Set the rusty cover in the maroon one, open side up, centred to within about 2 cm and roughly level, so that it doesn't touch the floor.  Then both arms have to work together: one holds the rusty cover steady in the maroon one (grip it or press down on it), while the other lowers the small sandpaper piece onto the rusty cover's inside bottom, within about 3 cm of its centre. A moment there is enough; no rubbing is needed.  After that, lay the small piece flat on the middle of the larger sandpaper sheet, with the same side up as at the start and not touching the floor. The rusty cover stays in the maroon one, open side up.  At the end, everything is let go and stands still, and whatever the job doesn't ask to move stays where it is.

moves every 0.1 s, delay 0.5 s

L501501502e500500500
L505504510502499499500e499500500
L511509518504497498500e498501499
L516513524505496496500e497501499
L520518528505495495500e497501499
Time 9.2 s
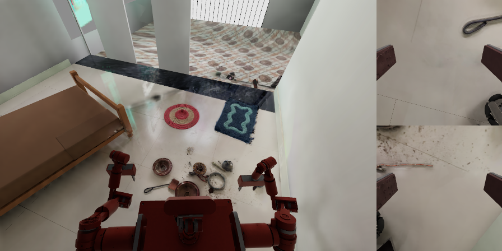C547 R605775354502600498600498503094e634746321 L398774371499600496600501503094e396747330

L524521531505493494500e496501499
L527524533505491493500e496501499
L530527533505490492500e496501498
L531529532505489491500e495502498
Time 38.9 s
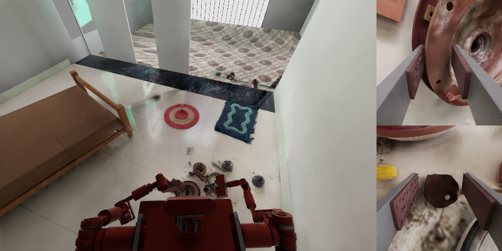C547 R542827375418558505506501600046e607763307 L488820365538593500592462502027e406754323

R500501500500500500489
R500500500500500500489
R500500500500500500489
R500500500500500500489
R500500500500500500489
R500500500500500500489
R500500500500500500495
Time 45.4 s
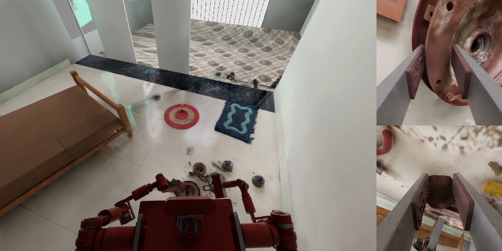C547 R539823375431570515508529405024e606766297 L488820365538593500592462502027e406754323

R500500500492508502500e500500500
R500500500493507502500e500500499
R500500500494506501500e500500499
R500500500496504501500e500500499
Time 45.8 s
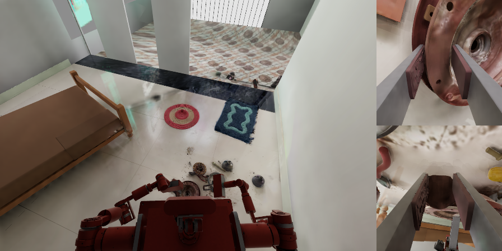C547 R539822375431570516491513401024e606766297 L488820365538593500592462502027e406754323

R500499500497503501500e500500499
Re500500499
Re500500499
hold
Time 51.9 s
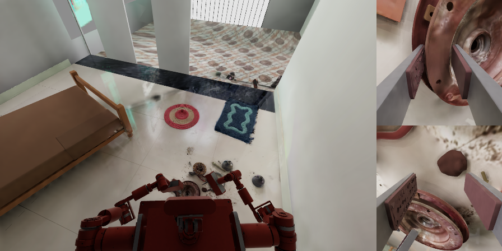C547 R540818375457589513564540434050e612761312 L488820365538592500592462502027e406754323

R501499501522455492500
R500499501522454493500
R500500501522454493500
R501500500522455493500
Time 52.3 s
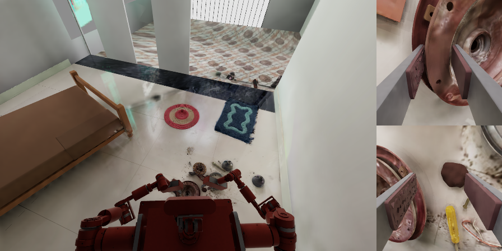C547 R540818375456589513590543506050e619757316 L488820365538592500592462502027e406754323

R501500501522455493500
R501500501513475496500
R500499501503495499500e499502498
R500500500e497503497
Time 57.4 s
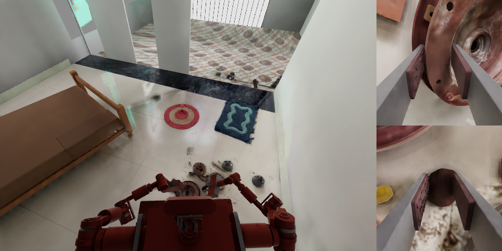C547 R538828375453587514528500596025e622756316 L488819365538592500592462502027e406754323

R496474501500485500500
R494466503500483500500
R493461504500483499500
R491459504500483499500
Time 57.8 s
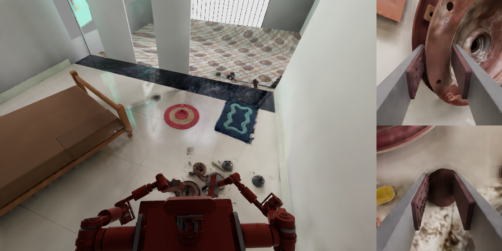C547 R538827374453587513528500596025e622755318 L488819365538592500592462502027e406754323

R490459504500483500500
R491464504500483500500
R492469503500483500500
R495482502500490500500e486493511
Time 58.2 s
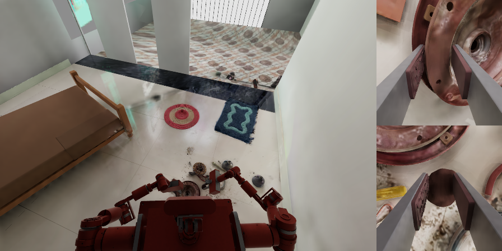C547 R536813375451587502504500600025e621750326 L488819365538592500592462502027e406754323

R498494501e492501501
hold
hold
hold
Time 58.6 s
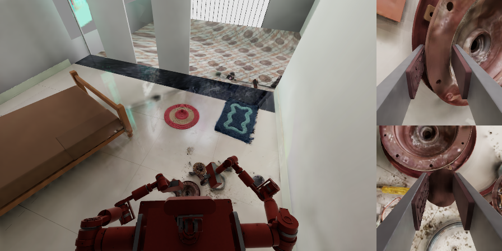C547 R532799376453587489479500598024e616743336 L488819365538592500592462502027e406754323

R483516495500501499500e487506498
R446550482499502497500e458518492
R418570465500501497500e436524484
R430554464501499498500e446519483
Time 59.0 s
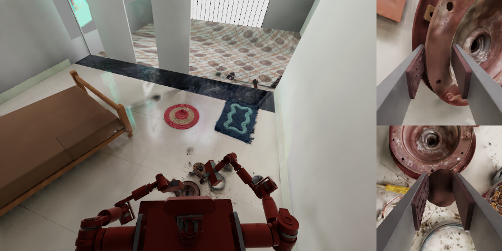C547 R532797376453587488476500597024e610743337 L488819365538592500592462502027e406754323

R468522481e475508491
R494504497
hold
hold
hold
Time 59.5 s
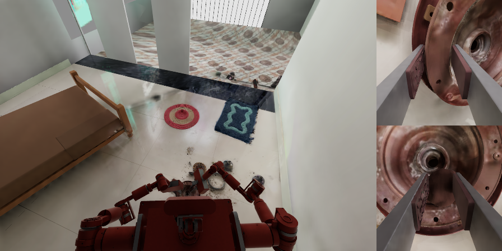C547 R506820364457589489477501597024e597748334 L488819365538592500592462502027e406754323

R500501500
R500502500
R500502500
R500502500e494506492
R500502500e493506491
R499502499
R499501500
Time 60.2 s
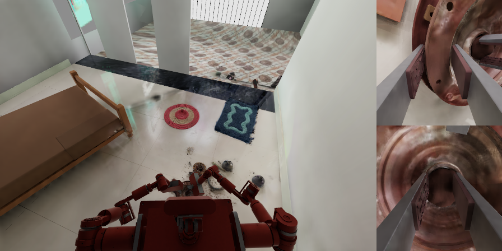C547 R505821364457589489477501597024e592750331 L488819365538592500592462502027e406754323

R500502500
R500502500
R500500500
R500500500
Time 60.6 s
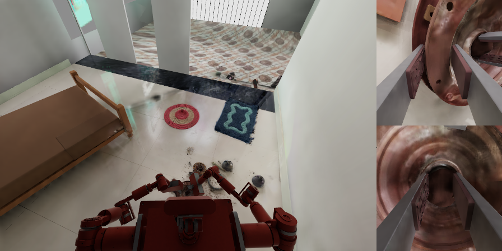C547 R505822364457589489478501597024e590751330 L488819365538592500592462502027e406754323

hold
hold
hold
hold
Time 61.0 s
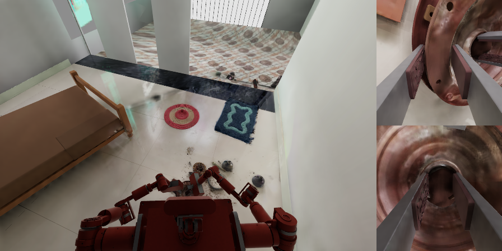C547 R505822365456589489478501597024e590751330 L488819365538592500592462502027e406754323

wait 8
R500498500 L500500500500500500515
R500494500 L501499500500500500515
R500491500 L501498500500500500512
R500489500 L501498500
R499487501500504499500 L498493500
R499485502500507499500 L494487501
R495483505500510498500 L488480502
R492482508500513498500 L485474502e495502496
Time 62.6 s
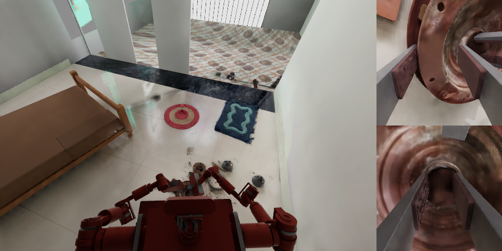C547 R505820364457589489477501597024e590751330 L489819364539592500592461502041e406754323

R488481510500513498500 L482473502e495503495
R487481511500513497500 L481474502
R485480511500514498500 L481473503
R485481512500514498500e479493503 L480474504
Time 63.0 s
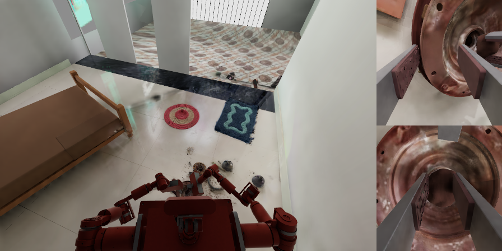C547 R504815365458590493488502599024e590750331 L487814364538592500592462502041e405754323

R485482512500513497500 L481476504
R484482512500513498500 L481477504e490495504
R484482512500513498500 L481477503e490495504
R485483512500514497500 L482478503
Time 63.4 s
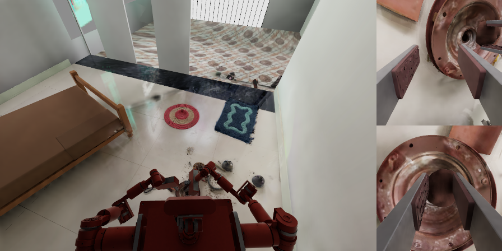C547 R499807369460592502509502600024e585747333 L479802365538592500592462502041e401753324

R490488508500509498500 L488486503
R494494504500505499500 L493492502
R497497503500504499500 L495494501
R497496502500503500500 L496495501
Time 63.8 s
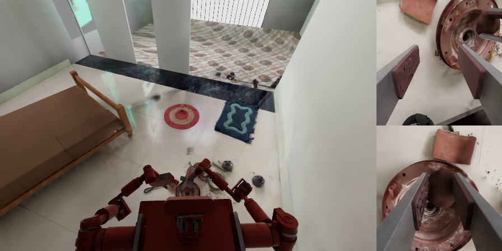C547 R492799375465593509529502596024e577743334 L471792366538592500592462502041e397751326

R497497502500503500500 L497496501
R497498502500503499500 L497496501
R498497502500503499500 L497496501
R498497502 L497497500
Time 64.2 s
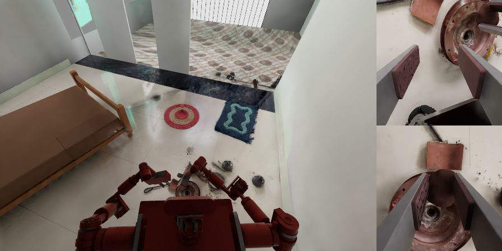C547 R489796377468594513539501592024e571740336 L467788367538592500592462502041e394749328

R498498502500502500500e494501496 L498498500
R496495504500506499500e488497496 L495494501
R493493505499509499500 L491490502
R494495503500505499500 L494493502
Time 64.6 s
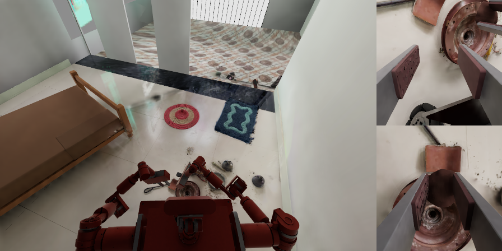C547 R488795378470594514544501590024e569739335 L466786367538592500592462502041e393748328

R498498501 L498498501
hold
hold
hold
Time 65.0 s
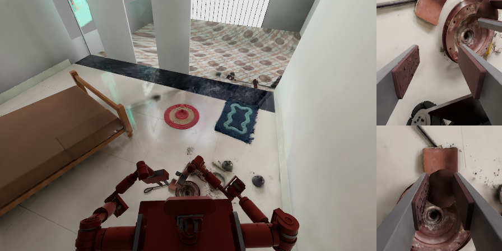C547 R487793379472595516551501586024e566738335 L463784367538592500592462502041e392748329

R498504501500500501500e500501499
R492514504500501503500e499504496
R486525507502502505500e496508491
R482536508503503506500e495511487
R482544509503504506500e494512485
R485545508504505506500e494512484
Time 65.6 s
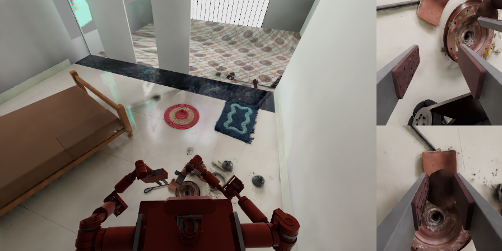C547 R486793380472595517552500585024e564737334 L463783368538592500592462502041e391747329

R489543505505504506500e495513483
R492539503505503505500e496511485
R495531501503503503500e495507488
R498518500502502502500e496504493
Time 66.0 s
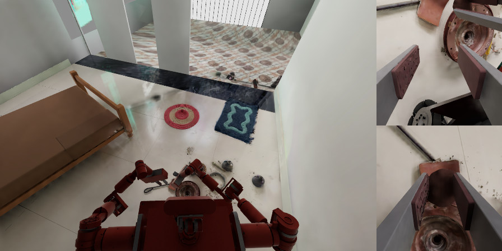C547 R479807384465591521556502583024e563740330 L463783368538592500592462502041e391747329

R499506500e500502497
hold
hold
hold
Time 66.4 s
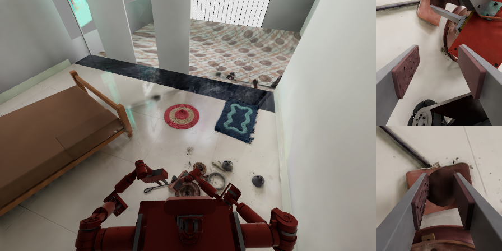C547 R475823386460587529560501580024e561744325 L463783368538592500592462502041e391747329

hold
R500501499
R500502500
R500503500
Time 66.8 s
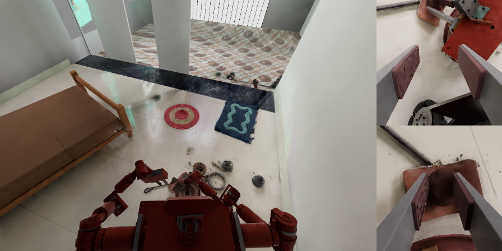C547 R475824386459586530560501580024e560745323 L463783368538592500592462502041e391747329

R500502500
R500502500
R500502500
R500502500
R500502500
R499503500
R499503500
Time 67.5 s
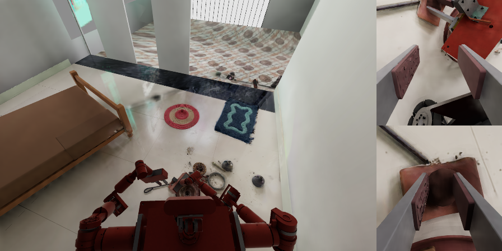C547 R475826386459586530561501579024e560745323 L463783368538592500592462502041e391747329

R500502500
R500500500
hold
hold
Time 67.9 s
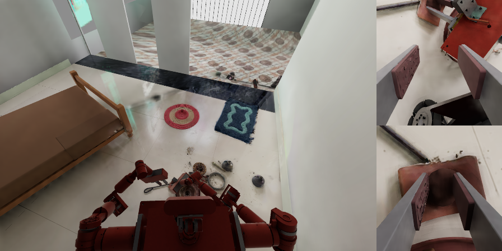C547 R475826386459586530561501579024e560745323 L463783368538592500592462502041e391747329

hold
R501500500500500500520
R500499500500500500520
R500499500500500500508
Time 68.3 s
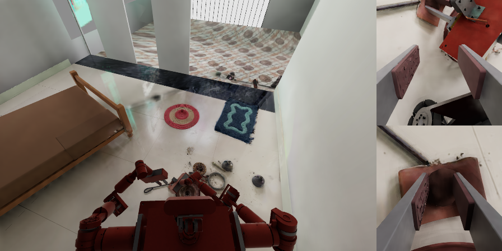C547 R474826386459586531561501580024e559745323 L463783368538592500592462502041e391747329

R500498500
R502493499
R503488498
R506476496
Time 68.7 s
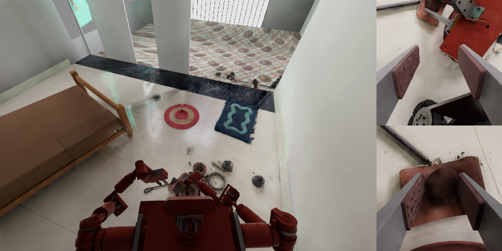C547 R474826386459586530560501580044e560745323 L463783368538592500592462502041e391747329

R508465494
R511459494
R511456493
R509463495e515496513
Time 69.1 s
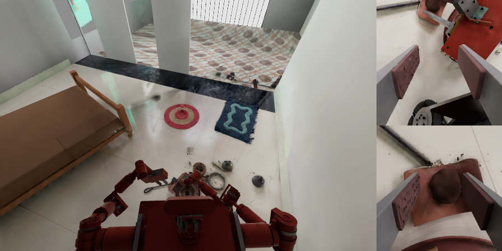C547 R475824385459586530561501580043e562746324 L463783368538592500592462502041e391747329

R507470496e512494513
R505484498
R501495500
hold
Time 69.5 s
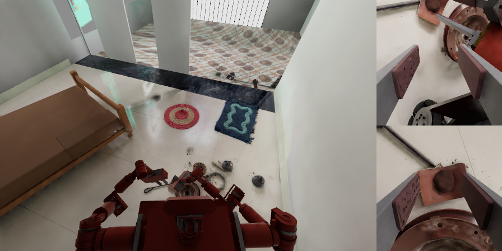C547 R479807382459586530560501580043e568748326 L463783368538592500592462502041e391747329

hold
hold
hold
hold
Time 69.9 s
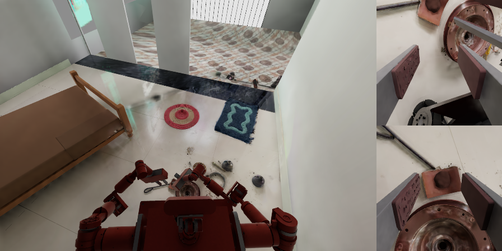C547 R481799381459586531560500580043e572747329 L463783368538592500592462502041e391747329

hold
hold
hold
hold
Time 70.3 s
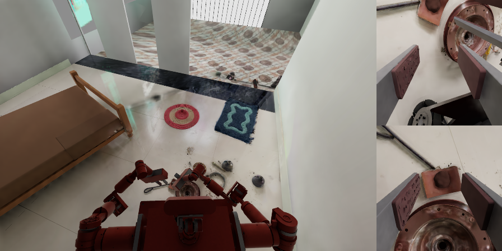C547 R481799381459586531560500580043e572747329 L463783368538592500592462502041e391747329

hold
hold
hold
hold
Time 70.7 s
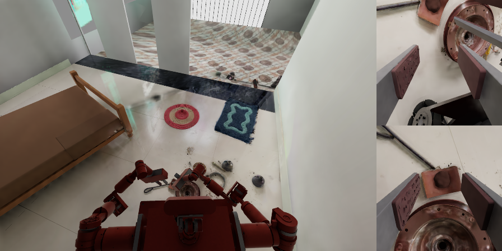C547 R481799381459586531560500580043e572747329 L463783368538592500592462502041e391747329

done
